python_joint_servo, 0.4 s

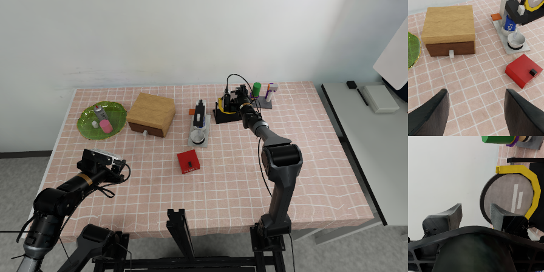R joints 6 111 -72 6 -15 -95, 564 -242 194, 94 5 -34, -34 -2 -94, 45. L joints -17 35 -48 -6 52 7, 192 218 301, 75 -30 -58, -38 -92 -2, 50. Camera -158 -44 950, 55 -3 -83, -6 -100 0
right.servo_j([0.099, 1.931, -1.254, 0.105, -0.269, -1.653])
right.gripper.move(0.045)
left.servo_j([-0.300, 0.607, -0.842, -0.100, 0.911, 0.117])
left.gripper.move(0.050)

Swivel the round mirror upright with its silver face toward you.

right.servo_j([0.105, 1.512, -1.075, 0.259, 0.055, -1.362])
right.gripper.move(0.046)
left.servo_j([-0.308, 0.610, -0.842, -0.085, 0.877, 0.101])
